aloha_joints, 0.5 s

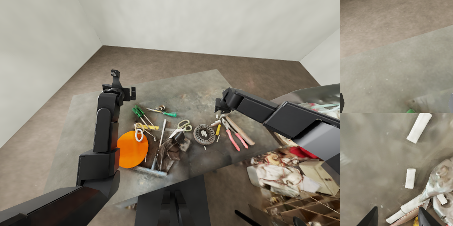R joints -41 40 65 -82 -74 -53 69, 540 -296 64, -2 0 -100, -29 -96 1, 38. L joints 7 -10 2 107 1 -2 -55, 594 276 218, 86 10 -50, 2 -99 -16, 99. Torso joints 40. Base. Camera 219 25 604, 50 0 -87, 0 -100 0
[0.130, -0.182, 0.039, 1.859, 0.026, -0.034, -0.953, 0.99, -0.716, 0.705, 1.131, -1.435, -1.288, -0.921, 1.197, 0.38, 0.040, 0.000, 0.000, 0.000]

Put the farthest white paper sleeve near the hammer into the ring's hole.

[0.130, -0.182, 0.039, 1.859, 0.026, -0.034, -0.953, 0.99, -0.766, 0.631, 1.071, -1.175, -1.326, -0.891, 1.174, 0.38, 0.040, 0.000, 0.000, -0.001]
